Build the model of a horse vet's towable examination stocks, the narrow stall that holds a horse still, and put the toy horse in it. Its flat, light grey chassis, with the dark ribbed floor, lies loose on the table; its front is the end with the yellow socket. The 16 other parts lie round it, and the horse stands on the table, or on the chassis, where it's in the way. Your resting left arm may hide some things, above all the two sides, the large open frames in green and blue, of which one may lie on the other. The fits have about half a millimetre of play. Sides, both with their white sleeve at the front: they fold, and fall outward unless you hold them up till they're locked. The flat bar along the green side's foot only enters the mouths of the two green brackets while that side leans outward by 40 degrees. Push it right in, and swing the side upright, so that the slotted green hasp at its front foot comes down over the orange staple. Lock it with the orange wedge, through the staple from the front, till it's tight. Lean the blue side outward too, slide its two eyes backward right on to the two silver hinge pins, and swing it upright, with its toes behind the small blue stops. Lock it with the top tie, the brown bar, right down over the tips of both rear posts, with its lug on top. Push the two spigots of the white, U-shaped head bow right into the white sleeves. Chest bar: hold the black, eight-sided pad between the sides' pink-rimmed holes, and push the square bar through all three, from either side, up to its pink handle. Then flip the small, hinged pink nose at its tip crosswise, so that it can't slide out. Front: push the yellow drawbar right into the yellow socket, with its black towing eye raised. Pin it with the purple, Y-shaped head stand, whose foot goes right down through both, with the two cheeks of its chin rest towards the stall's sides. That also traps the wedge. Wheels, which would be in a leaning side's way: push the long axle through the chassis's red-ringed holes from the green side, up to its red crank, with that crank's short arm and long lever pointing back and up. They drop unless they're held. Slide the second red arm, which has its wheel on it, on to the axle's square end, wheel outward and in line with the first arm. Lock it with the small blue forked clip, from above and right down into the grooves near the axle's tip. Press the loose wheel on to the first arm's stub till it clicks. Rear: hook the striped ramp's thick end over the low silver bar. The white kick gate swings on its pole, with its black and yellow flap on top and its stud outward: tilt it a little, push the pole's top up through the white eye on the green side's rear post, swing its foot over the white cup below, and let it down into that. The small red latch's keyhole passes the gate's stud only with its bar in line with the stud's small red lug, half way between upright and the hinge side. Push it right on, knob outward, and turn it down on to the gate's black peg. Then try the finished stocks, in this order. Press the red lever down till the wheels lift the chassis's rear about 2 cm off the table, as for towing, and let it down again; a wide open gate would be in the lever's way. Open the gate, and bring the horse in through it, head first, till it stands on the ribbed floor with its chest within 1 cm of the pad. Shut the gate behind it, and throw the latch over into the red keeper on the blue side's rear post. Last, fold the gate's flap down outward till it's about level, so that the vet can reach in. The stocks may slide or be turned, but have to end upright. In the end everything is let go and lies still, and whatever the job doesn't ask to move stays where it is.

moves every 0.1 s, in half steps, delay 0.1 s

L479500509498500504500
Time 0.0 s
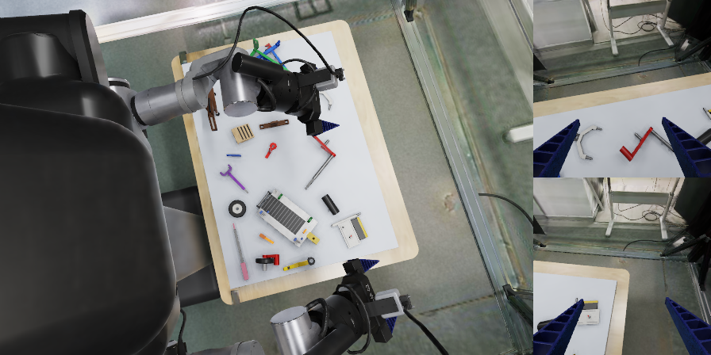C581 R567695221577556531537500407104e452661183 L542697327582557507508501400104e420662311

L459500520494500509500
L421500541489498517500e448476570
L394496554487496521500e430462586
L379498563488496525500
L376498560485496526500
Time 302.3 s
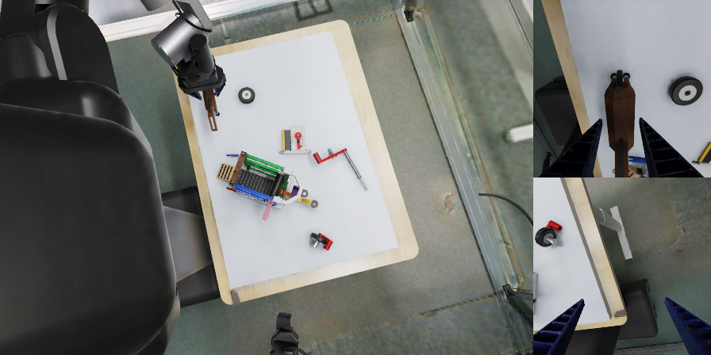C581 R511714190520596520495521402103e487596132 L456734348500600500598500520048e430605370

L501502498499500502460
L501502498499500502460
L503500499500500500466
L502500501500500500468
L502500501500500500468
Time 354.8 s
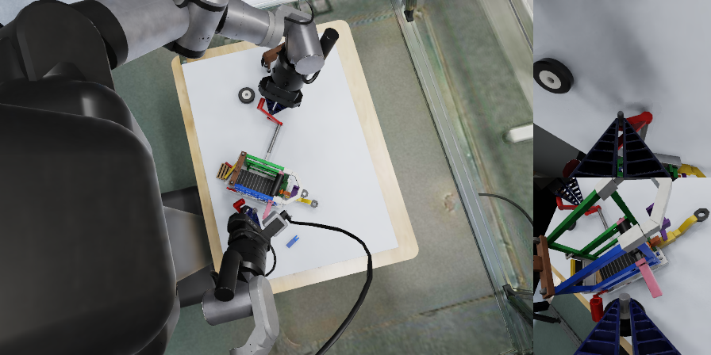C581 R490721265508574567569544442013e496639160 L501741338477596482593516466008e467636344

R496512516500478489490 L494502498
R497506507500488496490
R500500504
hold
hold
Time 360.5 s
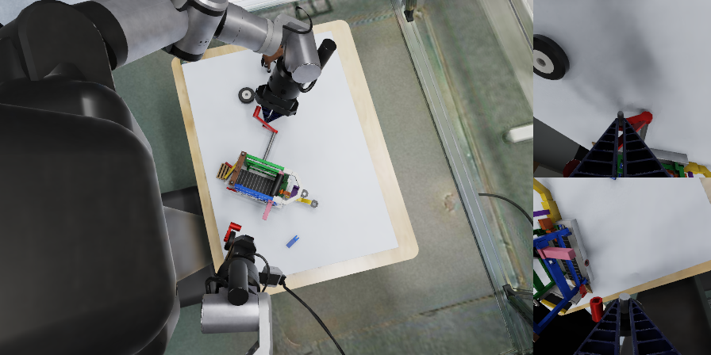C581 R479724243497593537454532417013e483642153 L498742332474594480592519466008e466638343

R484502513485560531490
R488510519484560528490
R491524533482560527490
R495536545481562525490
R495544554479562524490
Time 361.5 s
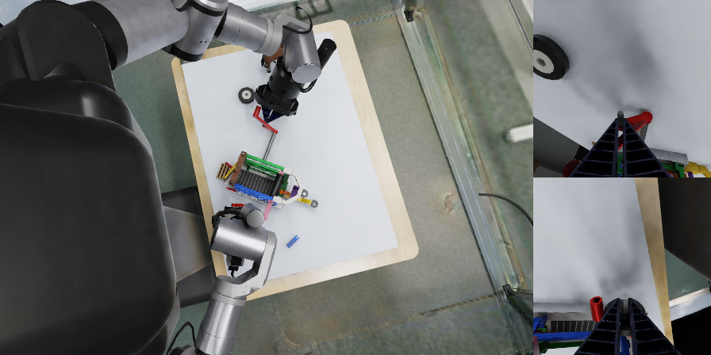C581 R475739263482597515402480510013e469661186 L498742332474594480592519466008e466638343

R499526530482534508490
R497518518487520505490e525496534
R501508507495510502490e528496511
R504502502
hold
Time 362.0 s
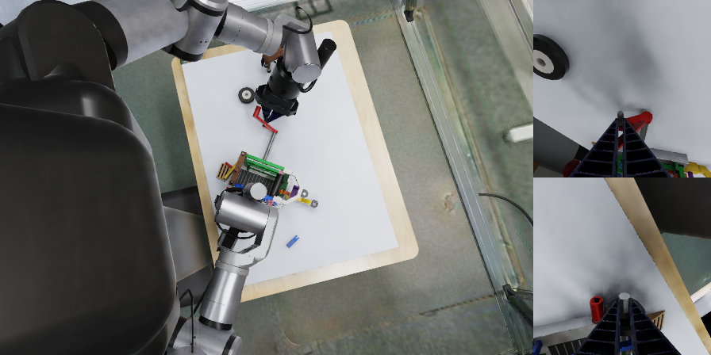C581 R474744269479597508409477534013e470662198 L498742332474594480592519466008e466638343

hold
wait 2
R503500503498500499490
R504502506
R502502505
Re517496500
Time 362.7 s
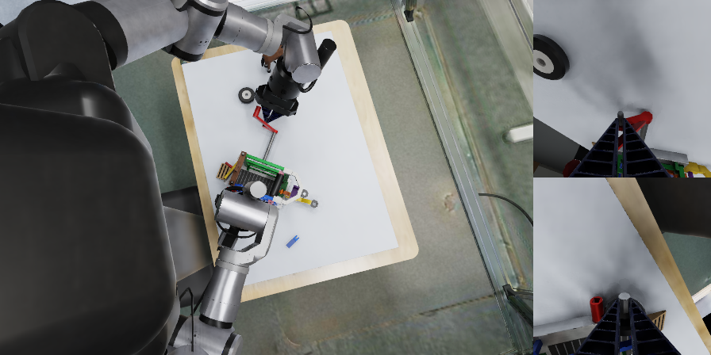C581 R475744269479598507409478534013e470661198 L498742332474594480592519466008e466638343

Re517496500
R503500497
hold
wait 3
L500500500501500498493
L499498497
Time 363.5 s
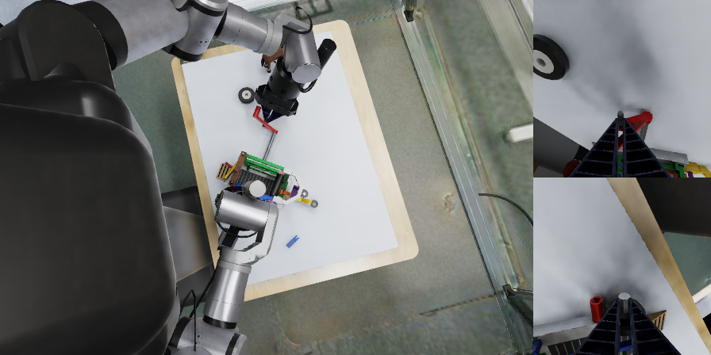C581 R475744270479598507409478534013e472661198 L498742332474595480592518466008e466637344

L496498494
L496500490
L494500489
L494500489
L496500490
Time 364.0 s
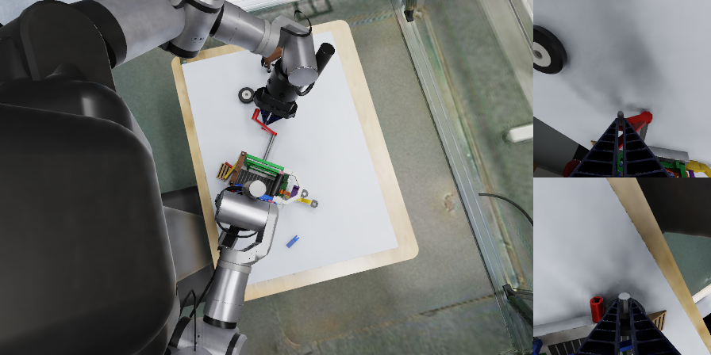C581 R475744270479598507409478534013e472661198 L498742330475595481592518466008e464637345

L496502488
L494500489
L494500489
L496500490
L495500491
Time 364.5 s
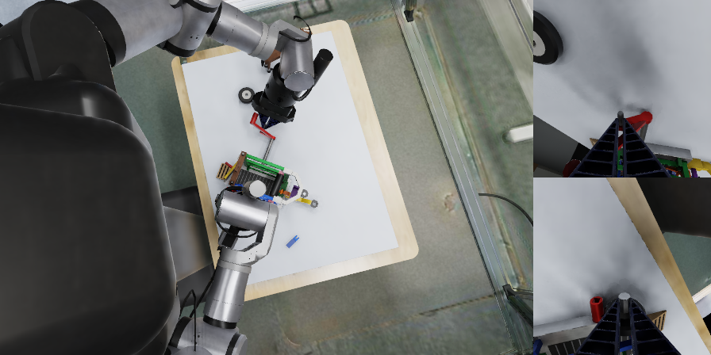C581 R475744270479598507409478534013e472661198 L496742327474595481592518466008e463638346

L496500494
L497500492
L497500492
L496500490
L495500487
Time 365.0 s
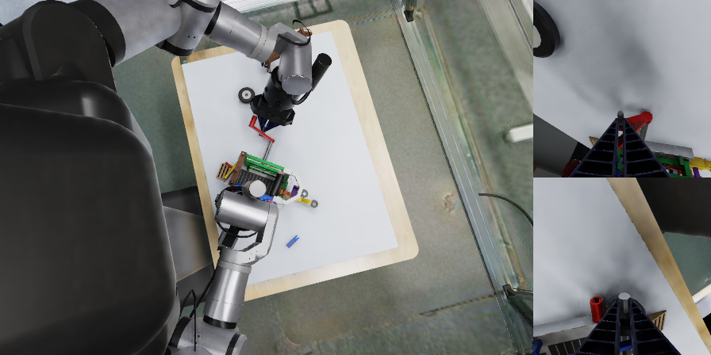C581 R475744270479598507409478534013e472661198 L496742325474595481592518466008e462638346

L495500487
L494500489
L493502484
L494502483
L495500485
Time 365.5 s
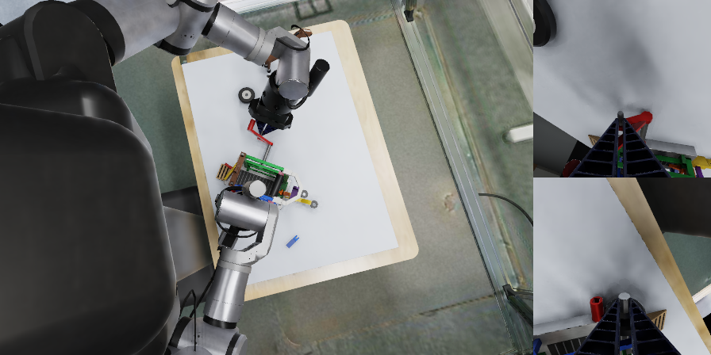C581 R475744270479598507409478534013e472661198 L494742322475595481592518467008e461638347

L495500485
L495500485
L494500483
L494500483
L493500480
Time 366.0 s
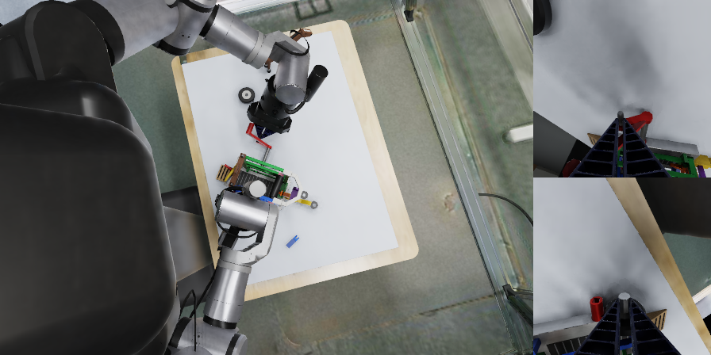C581 R475744269479598507409478534013e472661198 L493742320475595481593518467008e461639347

L494500483
L494500483
L494500483
L493500480
L494500483
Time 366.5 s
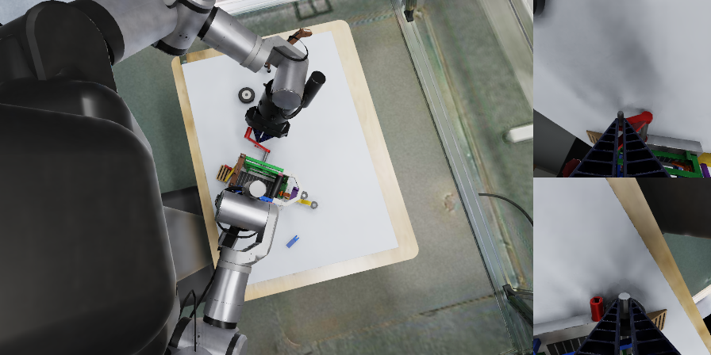C581 R475744269479598507409478534013e472661198 L492742317475595481593518467008e460639347

L497500486
L498500488
L497500490
L499498493
L499498493
L499498493
L499498493
L499500493
L499500493
L499500493
L499500493
L499500493
L497500492
L497500492
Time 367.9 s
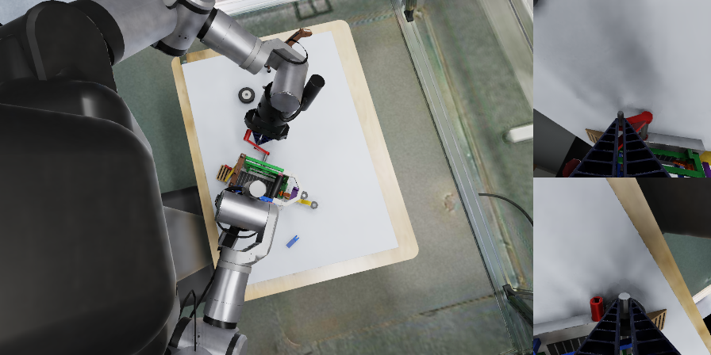C581 R475744269479598507409478534013e472661198 L492742315475595481592518466008e460639347

L497500492
L499500493
L498500495
hold
hold
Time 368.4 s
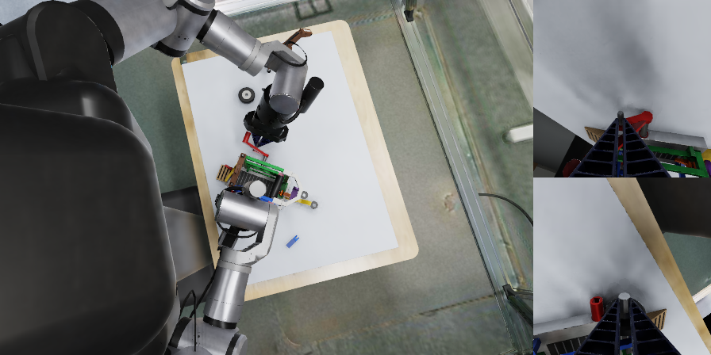C581 R475744269479598507409478534013e472661198 L491743313474595480592518466008e459640346

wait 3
R502500501 L502500501
R503500499 L500500500
hold
Re516496498
Re516496498
R503502497
R503502499
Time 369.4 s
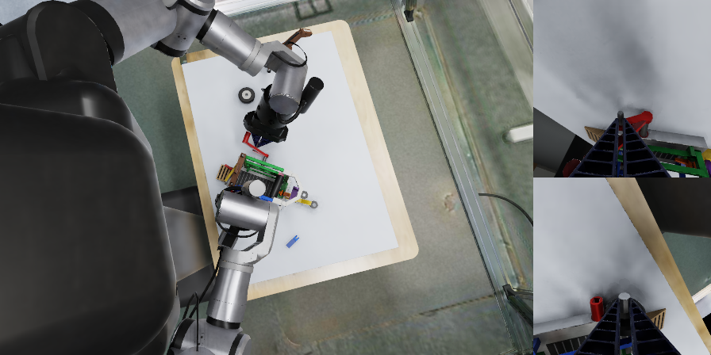C581 R475744270479597507409478534013e474661198 L491743313474595481592518466008e459640346

R503502499
R503502499
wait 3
L500502496
L497502492
L496502490
L497500492
L497500490
L496500490
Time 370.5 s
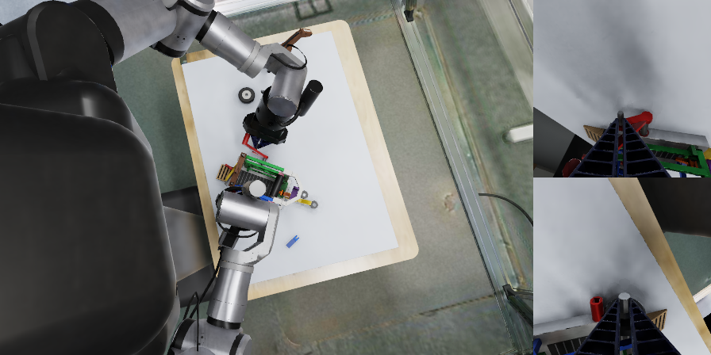C581 R475744270479598507409478534013e474661198 L491743312475595481592518467008e459640346

L496500488
L495500487
L496500490
L497500490
L500500496
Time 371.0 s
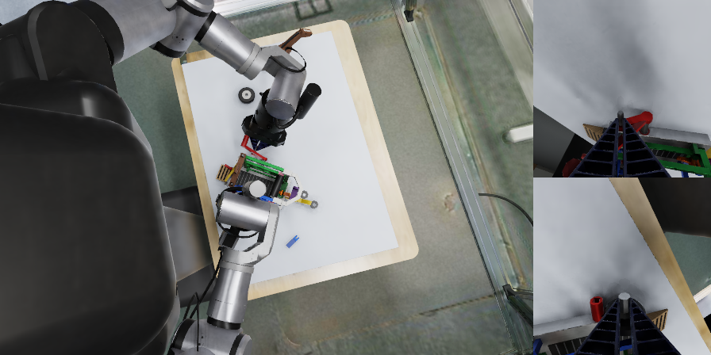C581 R475744269479598507409478534013e474661198 L490743311475595481592518466008e459640346

hold
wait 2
L499500493
L496500488
L496500488
L496500488
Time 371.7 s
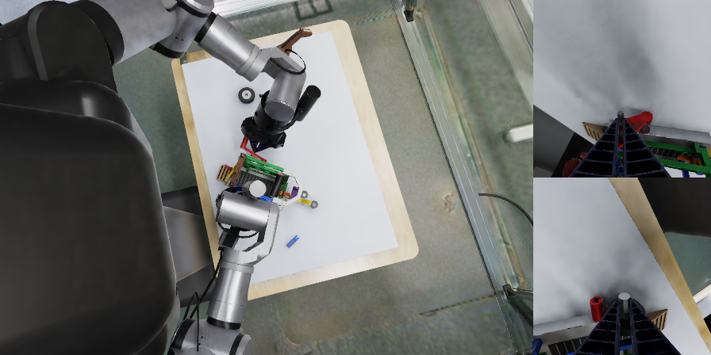C581 R475744269479598507409478534013e474661198 L490743309474595481592518467008e459640346

L495500485
L495500485
L495500485
L495500485
L496500483
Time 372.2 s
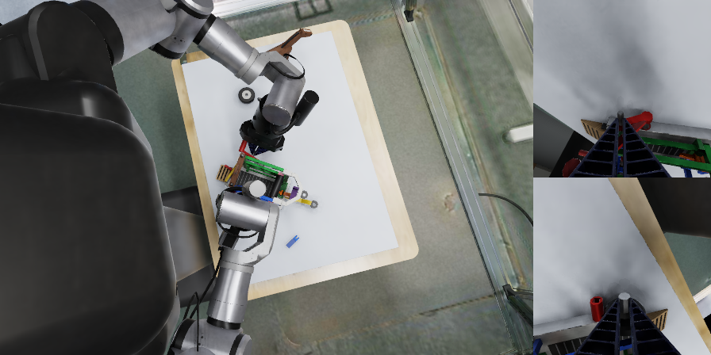C581 R475744269479598507409478534013e474661198 L489743307474595481592518467008e458641346

L494500483
L495500481
L496500483
L496500483
L496500488
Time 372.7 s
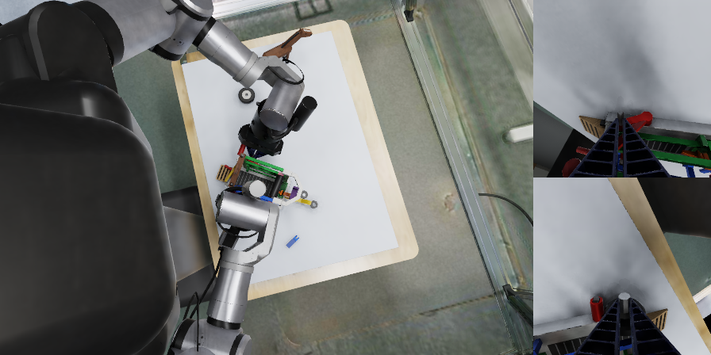C581 R475744269479598507409478534013e474661198 L488743304474595481592518466008e458641345

L497500492
L497500490
L497500490
L497500490
L497500490
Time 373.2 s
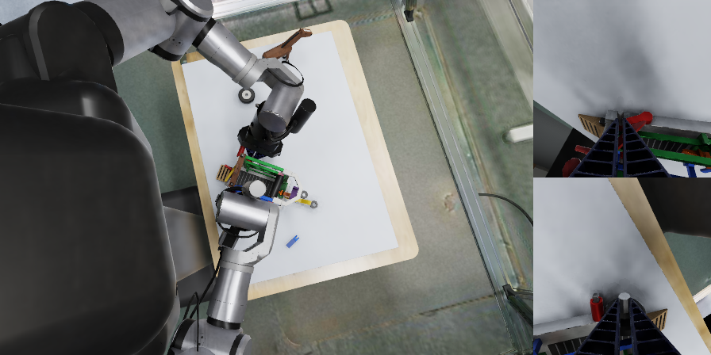C581 R475744269479598507409478534013e474661198 L487743303475595481592518467008e458641345

L497500490
L497500490
L497500490
L497500490
L497500490
L497500490
L497500490
L498500495500500500514
L499500497500500500508
L500500500500502500505
Re513496499 L498500504
R501498498e520494498 L501492507
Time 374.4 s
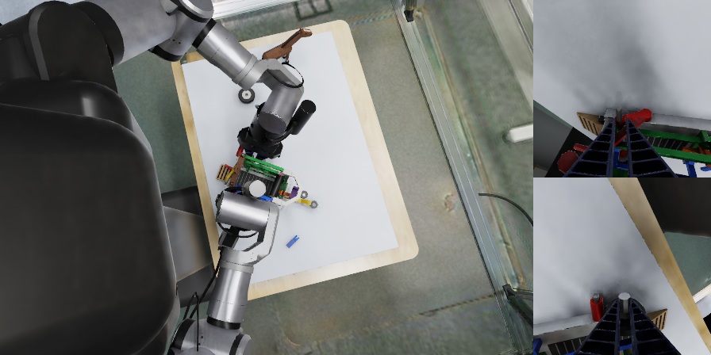C581 R475744270479597507409478534013e474661198 L487743302475595481592518466015e458641345

R504500495500498504490 L503482508
R504500495500500506490 L509470510
R506500496500502504490 L511460509
R507500494500500504490e525492493 L510460508
R507500494502500505490e532490491 L508462507
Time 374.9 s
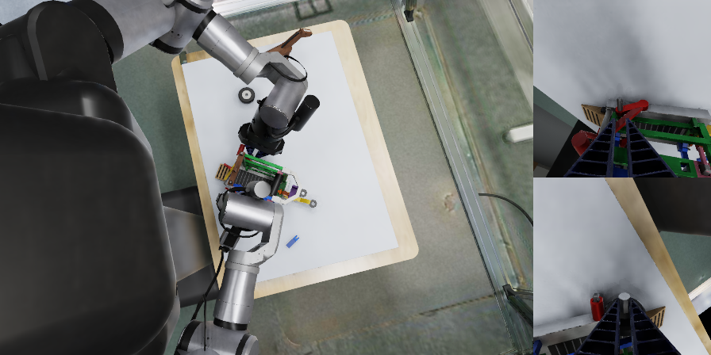C581 R474743270475596509410473534013e478660197 L488736304474595481592519466015e458639348

R507502492500500504490 L507472505
R507502494 L507480505
R507502494 L503490503
R505502493 L503498503
R505502493 L503500503
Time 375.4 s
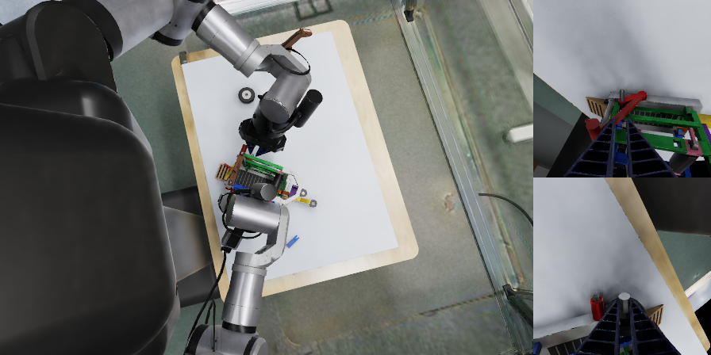C581 R475743270472595510411470533013e481658196 L489731304474595481592518466015e458636350

R505502493 L503500503
R505502493 L503500503
R505502493 L503500503
R504502495 L503500503
R503502497
R502502496
hold
L497504518508506490540
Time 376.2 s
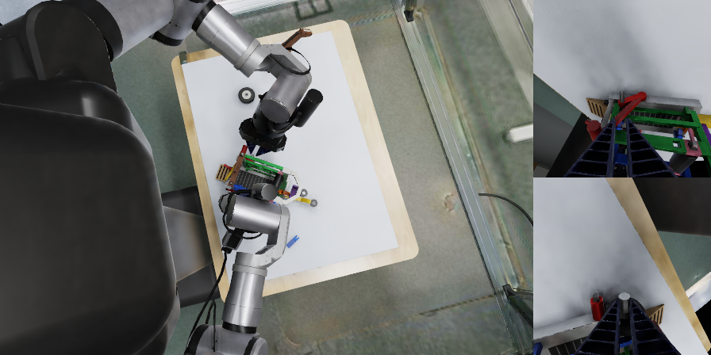C581 R475743270472596510411470534013e481658196 L489731304474595481592518466015e458636351

L495508535516514481540
L481514553525526469538
L480516565534534460519
L473514560533534462507
L474514552530532465500
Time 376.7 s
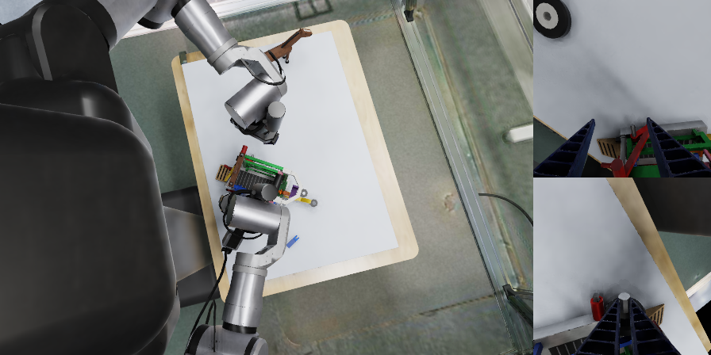C581 R475743270472596510411470534013e481658196 L489734319500600507587503451066e450633356

L474514552528528468500
L473516551527526470500
L473516550525526469500
L471516549525526471500
L471516551527524472500
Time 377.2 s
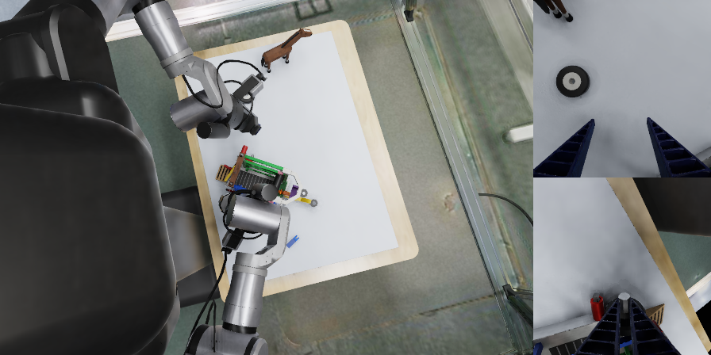C581 R475743270472596510411470534013e481658196 L487736334537588529571493430067e435633359

L474518554527522472500
L472520553527524472500
L473518556529524471500
L472520553528522475500
L475520550525522476500
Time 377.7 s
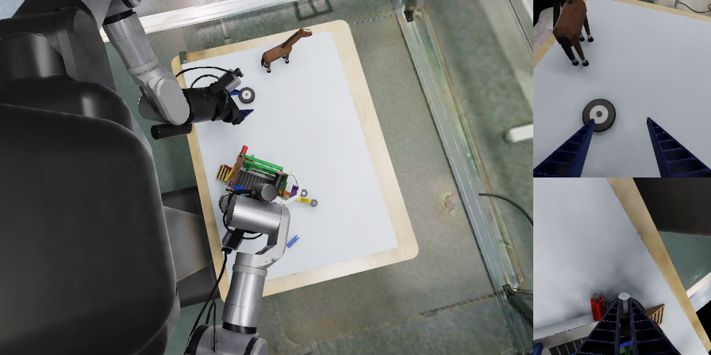C581 R475743270472596510411471534013e481658196 L484739348568563536551494414067e422637356

L482514540520516482500
L482512527515510491500
L492504510506504496500
L492504503
L496502500
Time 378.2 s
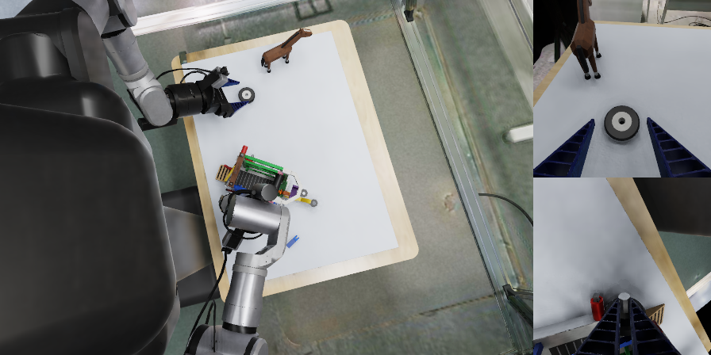C581 R475743270472596510411471534013e481658196 L482741355579550536542500409067e419642351

L496502500
L496502500
L496502498
L496502498
L496502498
L496502498
L496502498
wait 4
L502506501
L502510501
L506512500
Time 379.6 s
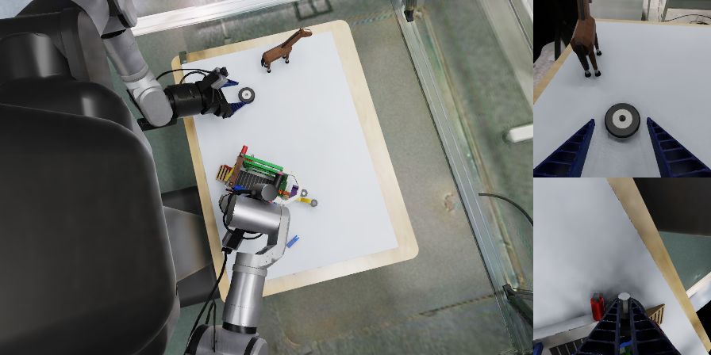C581 R475743269472596510411471534013e481658196 L481742355579550536542500409067e419642351

L509512499
L506508500
L506508502
L506510502
L508510501
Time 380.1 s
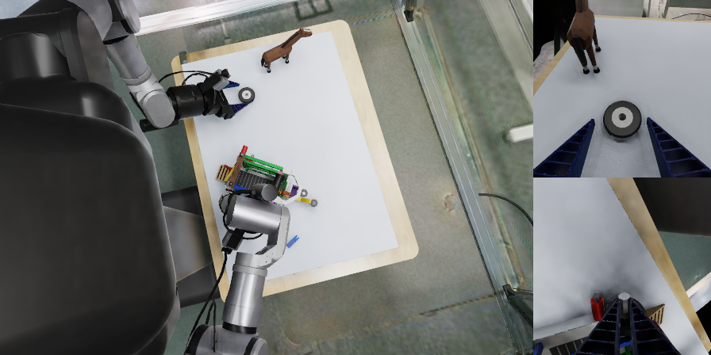C581 R475743269472596510411471534013e481658196 L482745355578550536542500409067e420644349

L508512501
L510512502
L508510501
L506508502
L506506500
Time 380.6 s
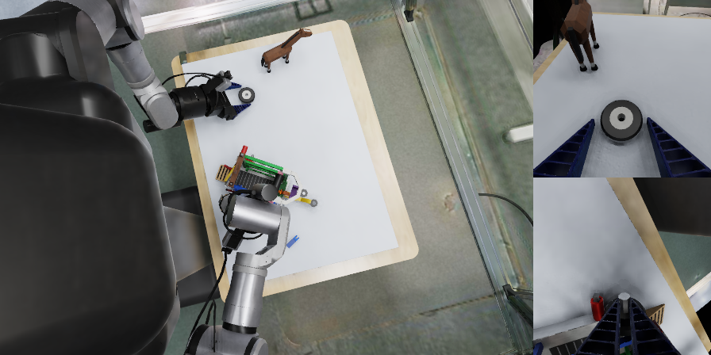C581 R475743269472596510411471534013e481658196 L483748355578550536542500409067e422646347

L506504500
L504500500
hold
hold
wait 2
L504498502498500499460
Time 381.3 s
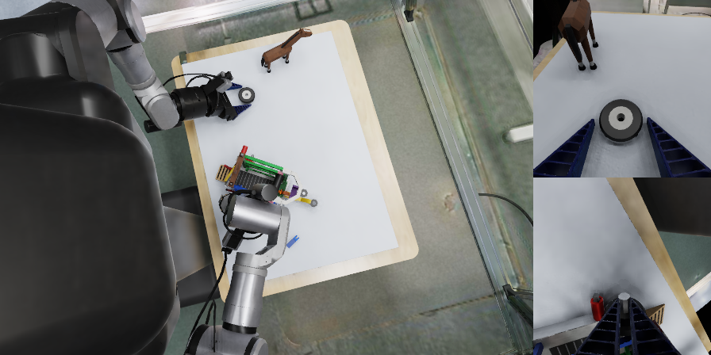C581 R475743269472596510411471534013e481658196 L483748355579550536542500409067e422647346

L504498502498500499460
L502500501500500500460
L501500498500500500460
L501500498500500500460
L501500498500500500460
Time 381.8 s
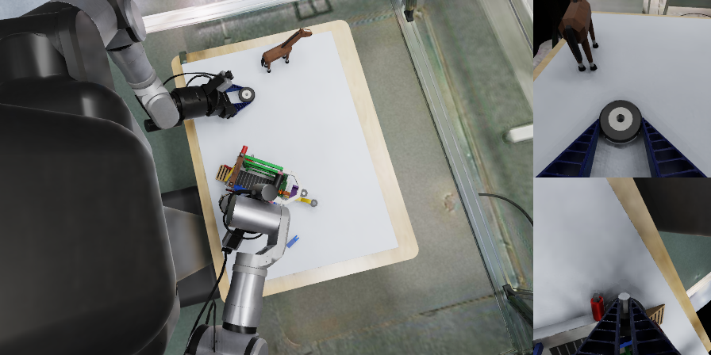C581 R475743269472596510411471534013e481658196 L484748355579550536542499409052e422646347

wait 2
L499482502
L499464502
L501456492491496507490
L504454474479492513490
L513454453465488522490
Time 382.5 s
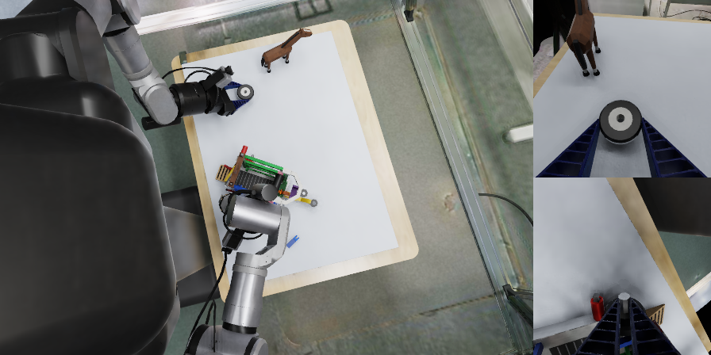C581 R475743269472596510411471534013e481658196 L483742355576555535544498410052e422640353

L516460440456486529490
L523466434452486528490
L520476435454486529490
L519484443457486526490
L520488446460486525490
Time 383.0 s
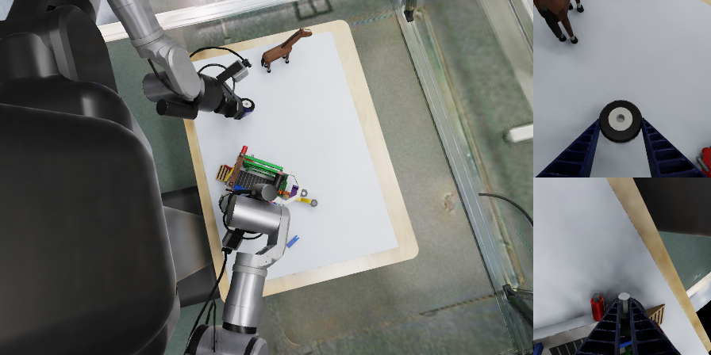C581 R475743269472596510411471534013e481658196 L484735340552584517559479422052e428623365

L518494451462488525490
L517494453464490524490
L515496463469490522490
L515498467470490520490
L513502473473490519490
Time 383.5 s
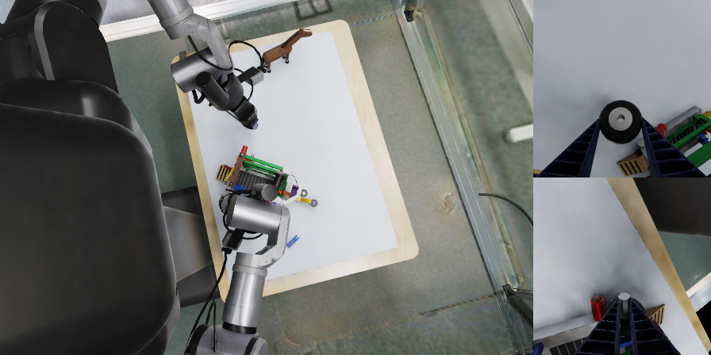C581 R475743269472596510411471534013e481658196 L486735327529595490574471439052e441615367

L512504475476490516490
L511506479479492513490
L509508484484494513490
L508506490490496509490
L509506493491498505490
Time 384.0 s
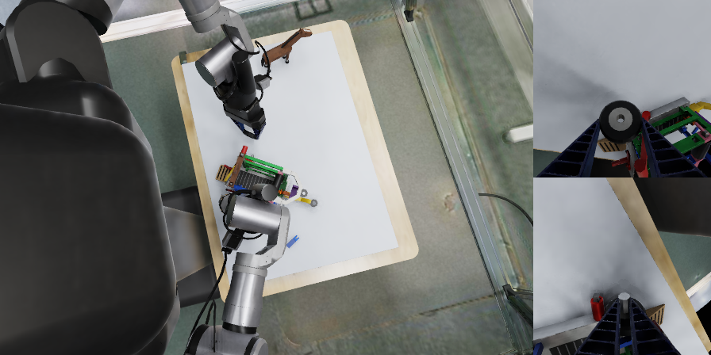C581 R475743269472596510411471534013e481658196 L488736319517595472582471451052e453613365

L505508493491496507490
L506508496493496508490e483524500
L507514488487494510490e468544498
L509518478479490513490
L509524471475488518490
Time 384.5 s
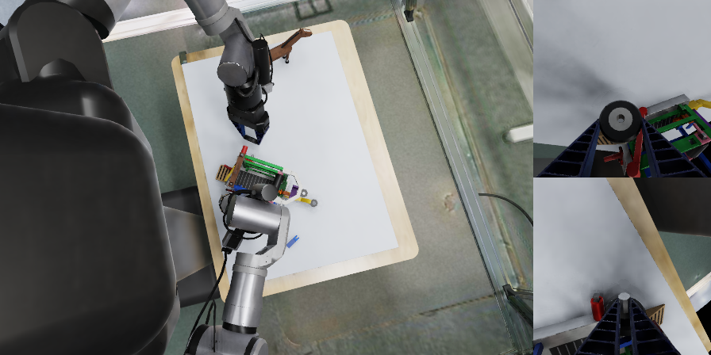C581 R475743269472596510411471534013e481658196 L488738315509592462586473456052e454617363

L512528470473486519490
L510522480479490513490
L509516493490492509490
L506508500496496505490
L504502502
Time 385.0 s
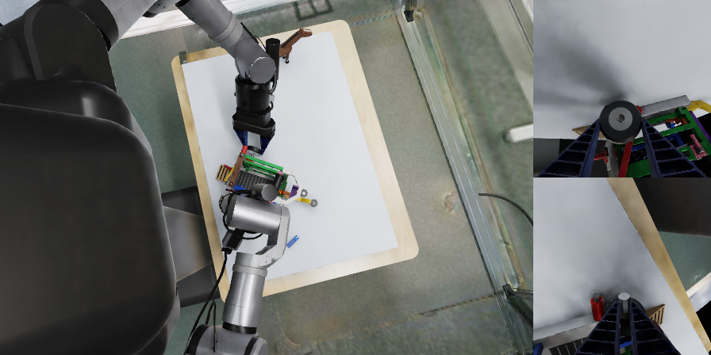C581 R475743269472596510411471534013e481658196 L490743308501584446591477466052e454630357

L500502504
hold
hold
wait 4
L501496498502496505490
L496494494504494510490
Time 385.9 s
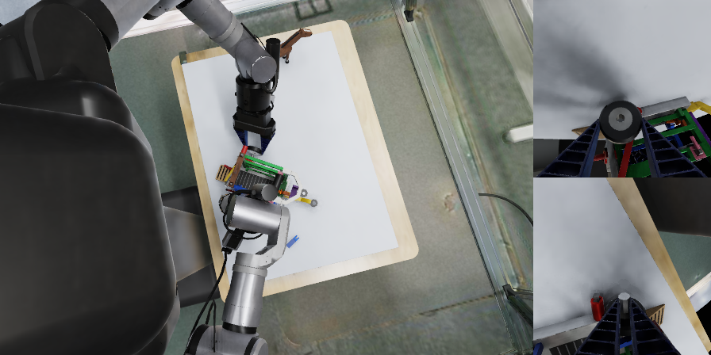C581 R475743269472596510411471534013e481658196 L490743309501584446592479468052e454631357

L494496493504498506490
L494498493
L496500494
L498500495
L497500492
